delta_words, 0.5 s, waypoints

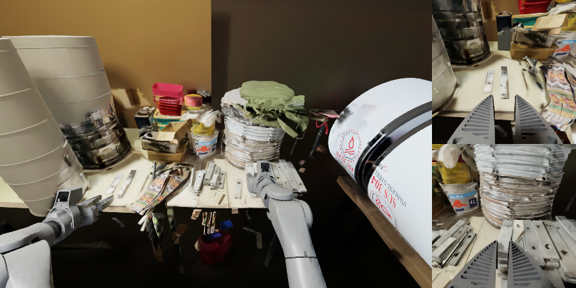R 178 561 614, -2 49 87, 100 0 2, 21. L -447 575 484, -2 49 87, 100 0 2, 43. Base. Camera 670, 1 54 84, 100 -1 0

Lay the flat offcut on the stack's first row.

R right 1 down 3 near 1 tipaway 0 open 19 L right 0 tipaway 0 open 1 B500500500
